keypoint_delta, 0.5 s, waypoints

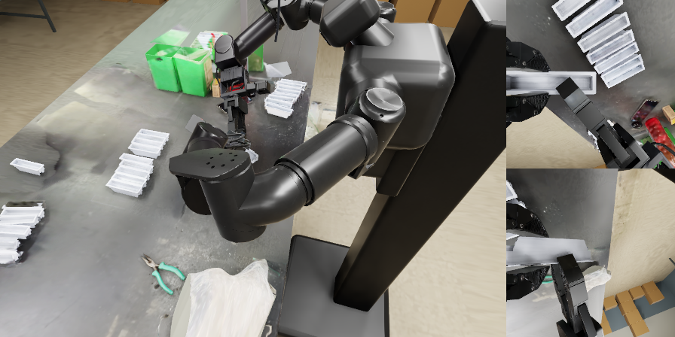R -53 695 759, 5 54 -84, -39 -76 -52, 41. L -34 689 719, 22 73 65, 54 -64 55, 28. Camera 893, 0 73 68, 100 0 0

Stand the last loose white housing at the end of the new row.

R513482514507515509492485490 L500501500497504495505495503
